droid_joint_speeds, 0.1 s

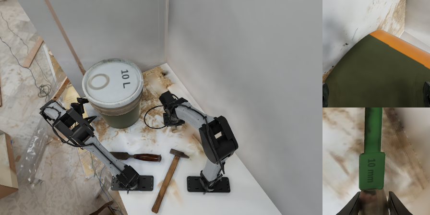R joints 32 99 66 -48 5 24, 297 -12 56, 19 1 -98, 12 -99 1, 27. L joints 53 143 115 -83 62 -4, 369 426 69, 60 -67 -44, 61 4 79, 98. Camera -156 42 982, 51 1 -86, 2 -100 0

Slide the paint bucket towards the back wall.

[-0.01, -0.02, 0.00, 0.02, -0.01, -0.01, 1.00, 0.00, 0.00, 0.00, 0.00, 0.00, 0.00, 0.00]
